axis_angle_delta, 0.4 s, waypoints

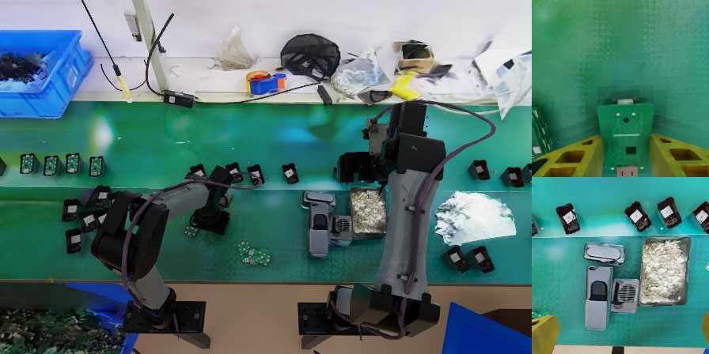R 270 -269 312, 46 2 -89, 2 -100 -2, 94. L 247 118 22, 0 0 -100, -27 -96 0, 30. Camera -139 -31 918, 54 0 -84, 1 -100 1

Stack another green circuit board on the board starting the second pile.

right position: 0.0 0.0 0.0
left position: -0.3 0.1 -0.4; rotation: 0.27 0.79 0.54 1.2; gripper: 2.4
